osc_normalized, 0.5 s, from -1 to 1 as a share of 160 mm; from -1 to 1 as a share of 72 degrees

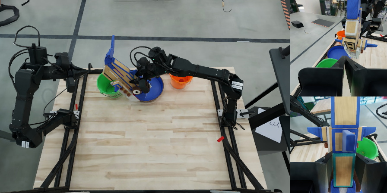R 144 80 297, -4 89 -46, 99 -3 -15, 31. L 147 289 366, 31 -85 -42, -94 -35 1, 0. Camera -297 9 1021, 43 1 -90, -1 -100 -2

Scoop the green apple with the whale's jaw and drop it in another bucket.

[-0.548, -0.634, -0.837, -0.497, -0.002, 0.036, 0.60, 0.000, 0.000, 0.000, 0.000, 0.000, 0.000, 0.99]
